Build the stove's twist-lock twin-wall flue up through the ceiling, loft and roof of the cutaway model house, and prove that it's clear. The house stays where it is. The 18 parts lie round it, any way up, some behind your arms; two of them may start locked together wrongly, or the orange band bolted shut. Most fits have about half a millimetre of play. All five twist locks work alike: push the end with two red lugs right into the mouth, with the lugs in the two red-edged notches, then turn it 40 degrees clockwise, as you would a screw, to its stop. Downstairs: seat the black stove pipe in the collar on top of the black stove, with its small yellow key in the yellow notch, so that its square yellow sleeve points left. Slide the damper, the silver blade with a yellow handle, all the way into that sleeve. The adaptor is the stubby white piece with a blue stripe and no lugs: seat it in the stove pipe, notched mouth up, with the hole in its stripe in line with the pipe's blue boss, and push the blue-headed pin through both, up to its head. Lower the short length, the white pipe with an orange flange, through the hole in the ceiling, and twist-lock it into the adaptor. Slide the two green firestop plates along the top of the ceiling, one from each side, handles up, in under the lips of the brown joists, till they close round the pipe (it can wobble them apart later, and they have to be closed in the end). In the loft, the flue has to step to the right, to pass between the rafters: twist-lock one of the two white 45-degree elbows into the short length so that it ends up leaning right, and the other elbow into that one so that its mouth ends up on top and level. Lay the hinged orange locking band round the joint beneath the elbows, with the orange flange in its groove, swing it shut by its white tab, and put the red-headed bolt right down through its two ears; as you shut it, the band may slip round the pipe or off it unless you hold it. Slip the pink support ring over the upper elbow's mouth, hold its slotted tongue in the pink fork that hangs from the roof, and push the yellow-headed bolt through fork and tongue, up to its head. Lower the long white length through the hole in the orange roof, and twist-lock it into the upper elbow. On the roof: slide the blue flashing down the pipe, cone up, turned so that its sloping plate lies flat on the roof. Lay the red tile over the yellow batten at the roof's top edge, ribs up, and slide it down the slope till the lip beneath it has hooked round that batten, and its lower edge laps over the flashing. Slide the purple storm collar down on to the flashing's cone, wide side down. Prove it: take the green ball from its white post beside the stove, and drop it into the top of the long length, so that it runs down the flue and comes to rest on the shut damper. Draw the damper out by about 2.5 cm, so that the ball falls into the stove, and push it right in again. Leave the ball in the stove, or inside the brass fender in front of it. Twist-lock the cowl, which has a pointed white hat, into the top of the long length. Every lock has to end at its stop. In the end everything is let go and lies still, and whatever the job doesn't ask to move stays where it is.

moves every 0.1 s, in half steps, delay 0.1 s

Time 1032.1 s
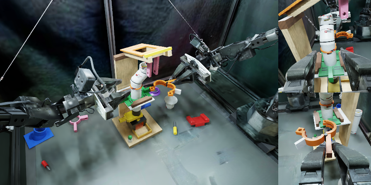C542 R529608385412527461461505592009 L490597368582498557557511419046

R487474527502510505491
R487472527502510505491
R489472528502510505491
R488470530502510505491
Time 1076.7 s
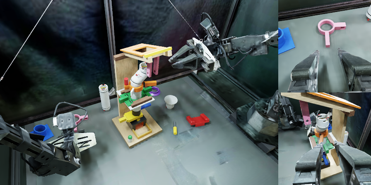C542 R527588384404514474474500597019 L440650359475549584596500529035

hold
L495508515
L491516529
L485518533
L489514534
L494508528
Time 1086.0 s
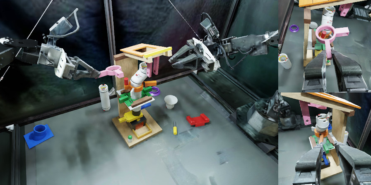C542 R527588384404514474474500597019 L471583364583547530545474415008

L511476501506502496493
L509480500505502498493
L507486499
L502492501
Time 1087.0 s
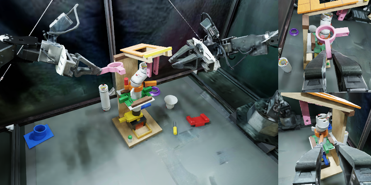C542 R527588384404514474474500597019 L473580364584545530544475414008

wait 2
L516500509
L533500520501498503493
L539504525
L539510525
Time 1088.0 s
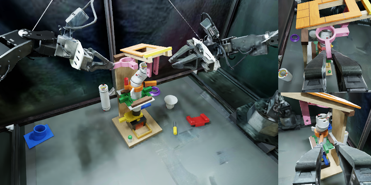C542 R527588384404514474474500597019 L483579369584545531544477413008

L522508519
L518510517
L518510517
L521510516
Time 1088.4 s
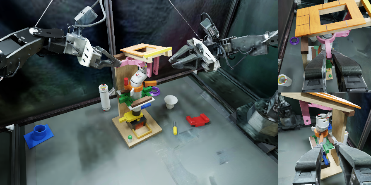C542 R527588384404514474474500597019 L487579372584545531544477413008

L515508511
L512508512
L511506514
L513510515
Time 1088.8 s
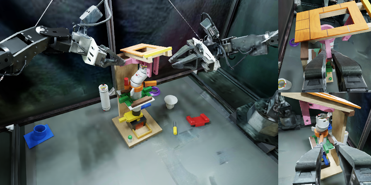C542 R527588384404514474474500597019 L490578374584545531544477413008

L515508511
L513508510
L509508509
L503508508
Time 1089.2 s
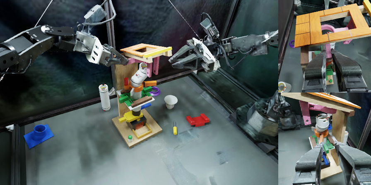C542 R527588384404514474474500597019 L492579375584545531544477413008

L502508505
L499508506
L500506504
L498508504
L498506504
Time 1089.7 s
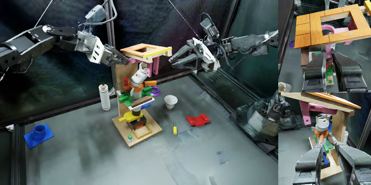C542 R527588384404514474474500597019 L492579375584545531545477414008

L499506502
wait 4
L502498496
L506498492
L507498490
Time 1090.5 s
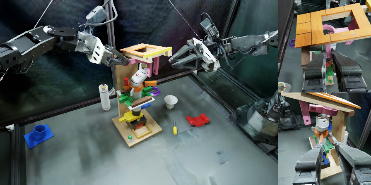C542 R527588384404514474474500597019 L492580375583546531545476414008

L507496485
L503496488
L503496488
L501496489
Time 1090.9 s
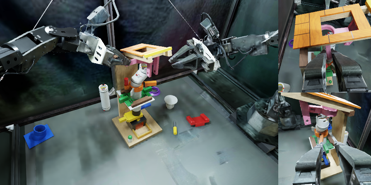C542 R527588384404514474474500597019 L493580375583546531545476414008

L501496489
L502496490
L503496493
hold
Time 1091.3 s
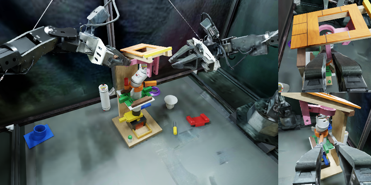C542 R527588384404514474474500597019 L494579373584545531544476414008

L494502504
L494502504
L497502503
L497500503
hold
L497498503
L497498503
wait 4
L502500496
L507500490504500500493
L507498490
L509500491515502507493
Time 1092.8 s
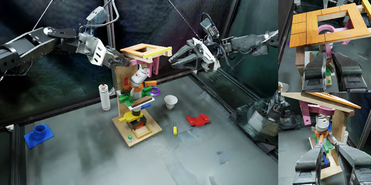C542 R527588384404514474474500597019 L493579373583545533546477414008

L509502489522506514493
L512504488531508519493
L513508486530510520493
L509508489520508514493
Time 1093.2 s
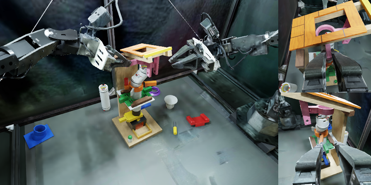C542 R527588384404514474474500597019 L494579372580546538545494411008

L509508491509506509493
L507506494505504504493
L507504494
L507506494
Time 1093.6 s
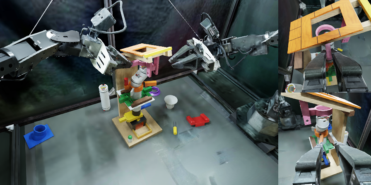C542 R527588384404514474474500597019 L494579372579547539544499410008

L507504494
L504504495
L504504495
L503502497
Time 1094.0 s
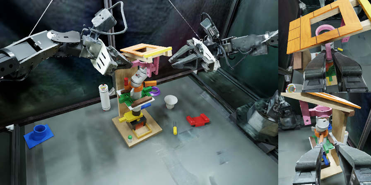C542 R527588384404514474474500597019 L495580371579547538544500410008

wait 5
L499502502
hold
L499504502
L502504501498498499493
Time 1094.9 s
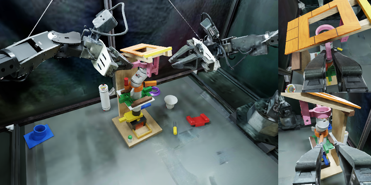C542 R527588384404514474474500597019 L495580371579547538543500410008

L500506500
hold
hold
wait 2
L499502502
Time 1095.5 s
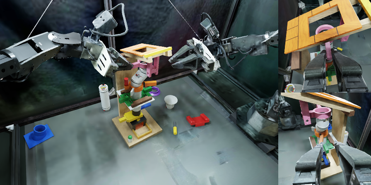C542 R527588384404514474474500597019 L495580371579548538544500410008

L499504502
L502506501
L503508499
L500508500
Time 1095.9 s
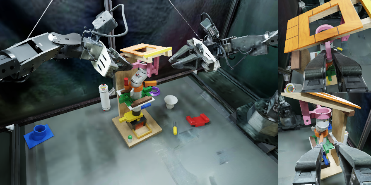C542 R527588384404514474474500597019 L495581371579548538544499410008

L502510501
L502510501
L499512502
L500510500
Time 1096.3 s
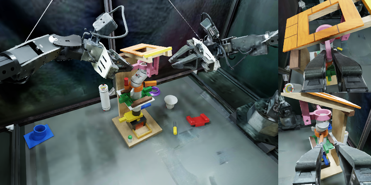C542 R527588384404514474474500597019 L495582371579547539544499410008

L501508503
L501506503
L501504503
L501504503
L502504501
L499506502
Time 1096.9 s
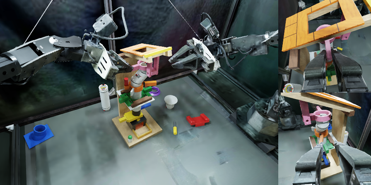C542 R527588384404514474474500597019 L495582371579547539544499410008

L499506502
L499504502
L499504502
hold
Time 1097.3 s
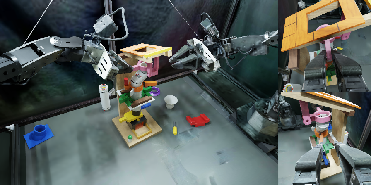C542 R527588384404514474474500597019 L495583371579548538544499410008

hold
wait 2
R481510513485516493519
R463518527472532485519
R456530528462540478511
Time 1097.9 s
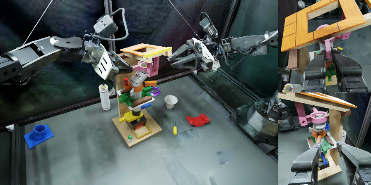C542 R524590387403516483484508598037 L495583371579548538544499410008

R457530522459540479500
R465532519459540479500
R472536513458540476500
R480542506459540475500
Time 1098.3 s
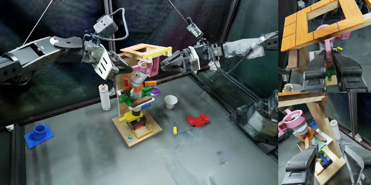C542 R519597391404529502512535593038 L495583371579548538544499410008

R485546500462538474500
R492546494465534475500
R497540492471530478500
R500538485473528477500
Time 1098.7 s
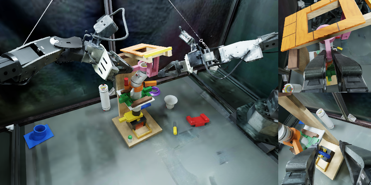C542 R518607392412546515540551577038 L495583371579548538544499410008

R502540481475526478500
R506542477476526476500
R509542476476526476500
R513540471477526474500
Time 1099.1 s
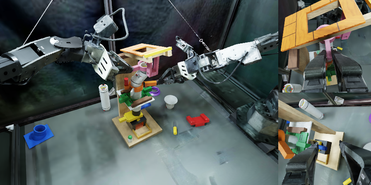C542 R521616389424562521561555558038 L495583371579548538544499410008

R515542467477526474500
R518540462478524472500
R522542462480526471500
R524540458481524469500
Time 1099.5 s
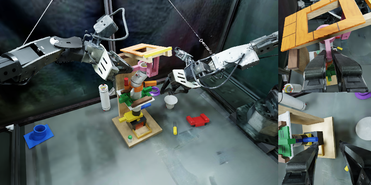C542 R525626384441578522579549536038 L495583371579548538544499410008

R525538456483524470500
R525538454484524468500
R526536453485524466500
R522534453486522467500
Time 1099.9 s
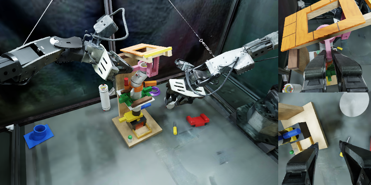C542 R531634377463591520592535516038 L495583371579548538544499410008

R519534454488522468500
R512530459492520470500
R507526461493518472500
R505522465496516476500
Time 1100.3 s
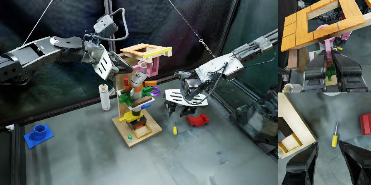C542 R535641370484597517599516500038 L495583371579548538544499410008

R505520465497514477500
R503516469498512479500
R504512471498510481500
R500502480500504491500
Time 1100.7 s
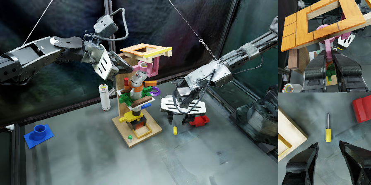C542 R537646365500599515599501490038 L495583371579548538544499410008

R496494489
R494492495
R491490496
R493492497
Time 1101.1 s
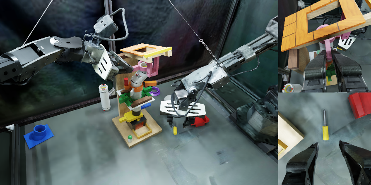C542 R537647364502599514599499488038 L495583371579548538544499410008

R491490496
R494492499
R497496501
R498494499
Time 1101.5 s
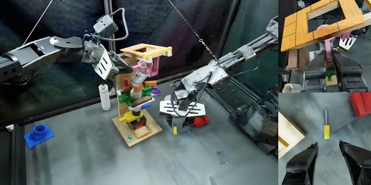C542 R537646364502599515599500489038 L495583371579548538544499410008

R500496500
R498496499
R498496499
hold
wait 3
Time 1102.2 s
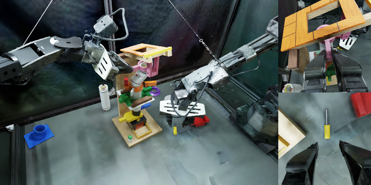C542 R536645363501599515599501490038 L495583371579548538544499410008

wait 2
R500520504
R501536507
R503542508499502497500
R509544509498502495500
R511542509499502493500
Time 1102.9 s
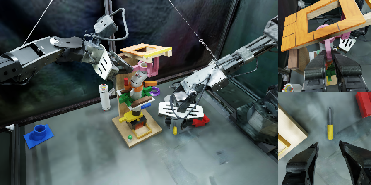C542 R535649363499599514600503491038 L495583371579548538544499410008

R512538512501502494500
R513534510501502494500
R513530510
R512530512
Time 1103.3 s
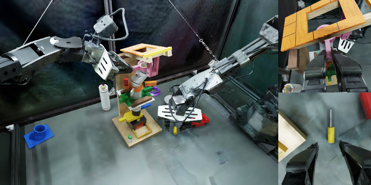C542 R535653363499599514600502491038 L495583371579548538544499410008

R514532513
R513530515
R512524512
R513518510
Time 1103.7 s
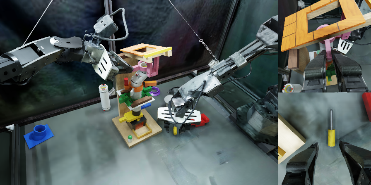C542 R535655364499599514600502491038 L495583371579548538544499410008

R513514510
R514514508
R514512508
R513514510
R509512509
